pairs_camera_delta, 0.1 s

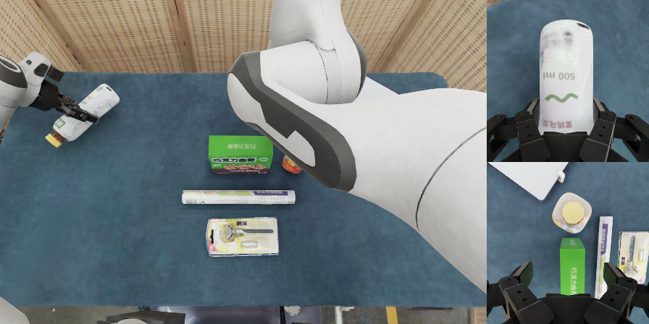R 82 -98 694, 0 39 92, -1 92 -39, 85. L -439 -136 885, 45 23 86, 73 47 -50, 59. Camera 855, 1 -39 -92

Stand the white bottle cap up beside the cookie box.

R: position x=+1 y=+4 z=-4 rotation rx=-0.3 ry=-0.3 rz=-0.2 | L: position x=+56 y=+16 z=-39 rotation rx=-18.8 ry=+0.0 rz=-18.0 grip=-40
